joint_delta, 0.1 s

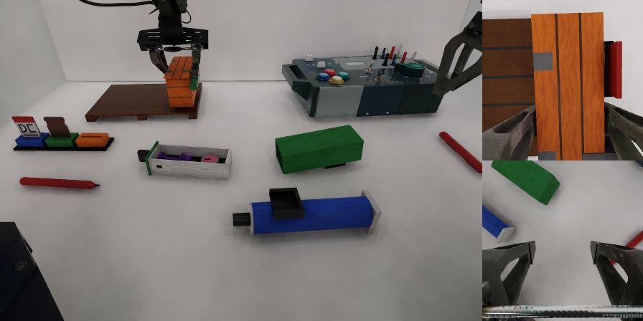R joints -10 -6 41 21 54 -62, 291 -277 162, 9 29 -95, 66 -73 -16, 67. L joints -13 43 -16 7 45 -20, 572 178 88, 34 2 -94, 5 -100 0, 56. Camera -111 29 324, 80 1 -60, 0 -100 -1

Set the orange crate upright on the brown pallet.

R500500500500500500501 L500504498498503504488
